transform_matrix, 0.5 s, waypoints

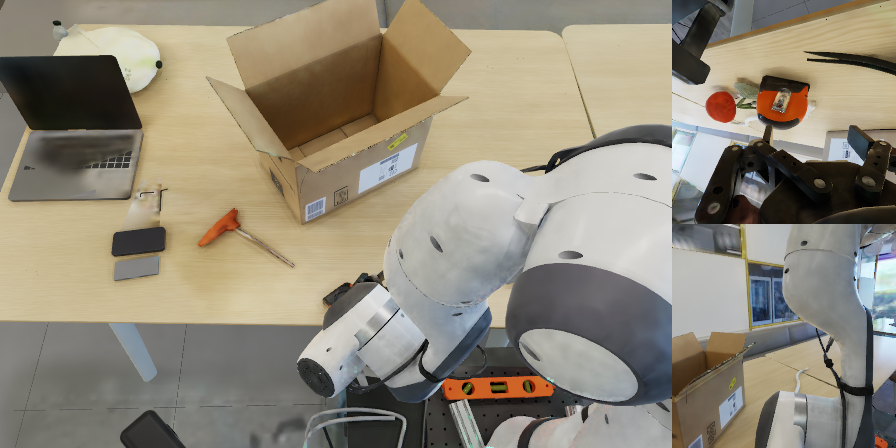R 322 197 84, 64 -50 -58, 46 86 -24, 88. Camera -5 343 972, 46 0 -89, 1 -100 1
matrix: -0.620 0.456 0.639 0.322 0.111 0.857 -0.503 0.197 -0.777 -0.241 -0.582 0.084; gripper: 0.088

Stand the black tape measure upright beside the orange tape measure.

matrix: -0.800 -0.152 0.581 0.296 -0.259 0.960 -0.104 0.266 -0.542 -0.234 -0.807 0.112
